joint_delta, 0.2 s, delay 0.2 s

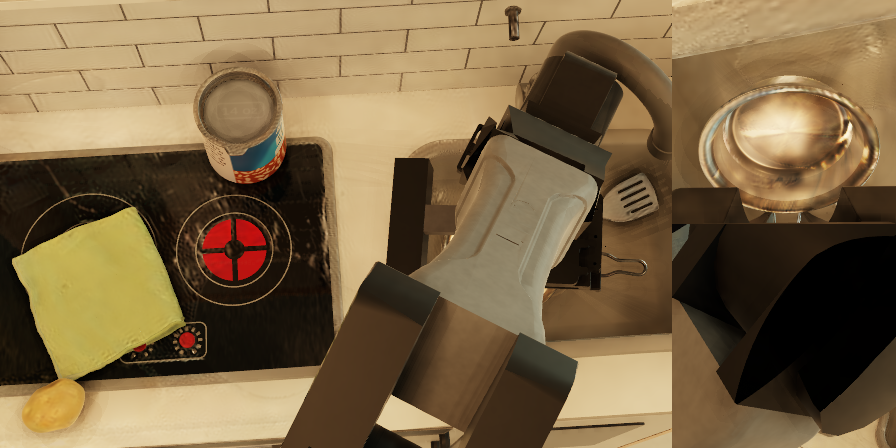R joints -31 142 98 -40 12 -113, 380 -318 -5, -1 -23 -97, 99 -16 3, 19. Camera 180 -101 811, 29 -2 -96, -7 -100 0

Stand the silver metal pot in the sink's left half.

R502531478532494503481
